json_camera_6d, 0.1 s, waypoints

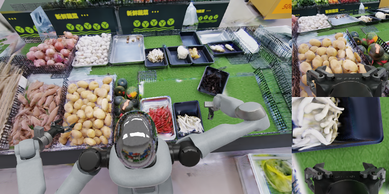R 531 141 1320, 5 37 93, 7 -93 37, 102. L -518 159 1027, 24 -36 90, 96 23 -16, 102. Camera 1237, -1 -53 -85
{"right": {"position": [0.531, 0.141, 1.320], "rotation": [-0.996, -0.044, 0.075, 0.069, -0.928, 0.366], "gripper": 0.102}, "left": {"position": [-0.518, 0.159, 1.027], "rotation": [0.145, -0.906, -0.398, 0.960, 0.226, -0.164], "gripper": 0.102}}

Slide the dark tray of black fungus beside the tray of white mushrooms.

{"right": {"position": [0.555, 0.114, 1.324], "rotation": [-0.983, -0.114, 0.144, 0.154, -0.940, 0.306], "gripper": 0.102}, "left": {"position": [-0.518, 0.159, 1.027], "rotation": [0.145, -0.906, -0.398, 0.960, 0.226, -0.164], "gripper": 0.102}}
